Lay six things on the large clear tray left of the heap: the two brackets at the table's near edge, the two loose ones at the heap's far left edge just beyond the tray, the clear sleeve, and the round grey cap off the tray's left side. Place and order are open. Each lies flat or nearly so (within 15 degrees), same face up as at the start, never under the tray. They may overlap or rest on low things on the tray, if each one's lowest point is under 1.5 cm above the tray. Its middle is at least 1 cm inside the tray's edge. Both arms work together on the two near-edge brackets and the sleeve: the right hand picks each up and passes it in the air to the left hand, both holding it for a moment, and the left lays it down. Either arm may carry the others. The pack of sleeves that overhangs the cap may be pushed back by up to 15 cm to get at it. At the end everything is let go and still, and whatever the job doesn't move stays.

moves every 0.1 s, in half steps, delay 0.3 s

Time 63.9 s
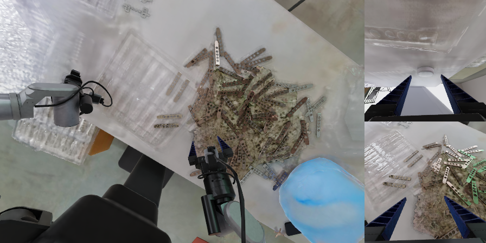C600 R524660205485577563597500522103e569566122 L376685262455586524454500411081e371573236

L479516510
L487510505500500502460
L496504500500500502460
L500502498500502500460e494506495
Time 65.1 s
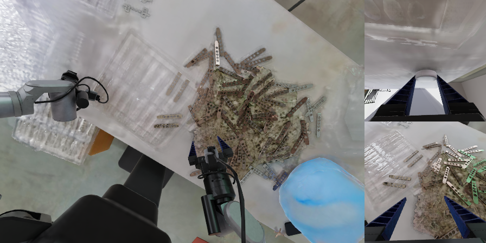C600 R524660205485577563597500522103e569566122 L370688264454586524454500411055e370576235

L508494501
hold
hold
hold
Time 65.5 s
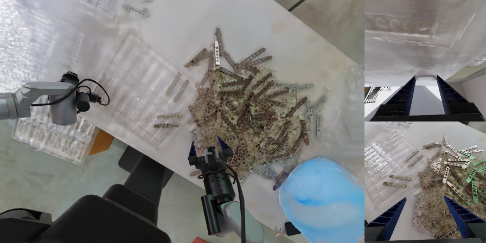C600 R524660205485577563597500522103e569566122 L373684262454586524454500411055e369573235

hold
hold
hold
L523496492
L546494484
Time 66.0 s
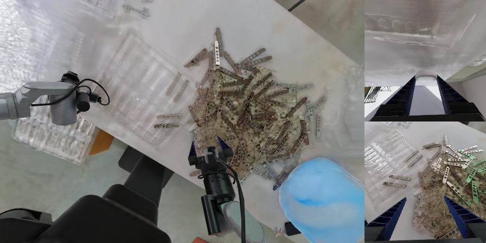C600 R524660205485577563597500522103e569566122 L374683263455586524454500411055e369573235

L572494487
L575494493
L572494499
L569496512498500498490
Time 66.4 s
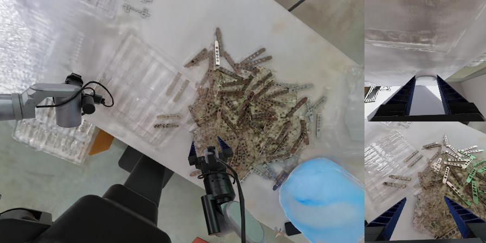C600 R524660205485577563597500522103e569566122 L379683260454586523455500411055e372575236

L570496525498500496490
L569496531
L563498532500500496490
L565500536
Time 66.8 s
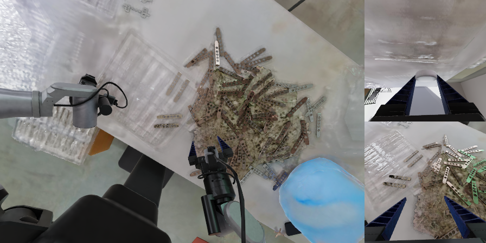C600 R524660205485577563597500522103e569566122 L393682260455586522455499411055e380579240

L563498538500500496490
L565498536e540524506
L565498538498500496490e542526504
L563502534
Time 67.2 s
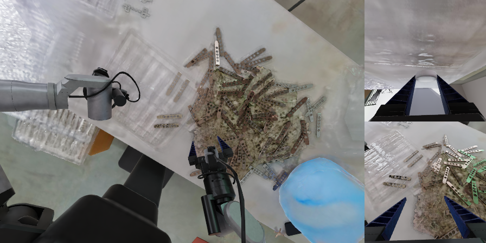C600 R524660205485577563597500522103e569566122 L407682266457588522454500411055e389582243

L561500536
L565498536500500496490
L561498536
L553510533500498496490
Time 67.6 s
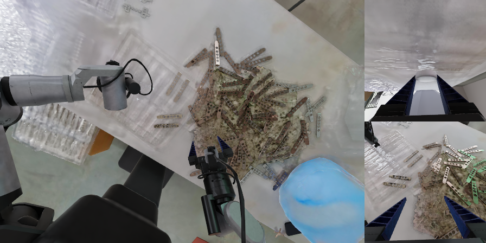C600 R524660205485577563597500522103e569566122 L419682273459589521454499411055e398586244

L552522529
L530530519
L515532509
L500520504500500500522
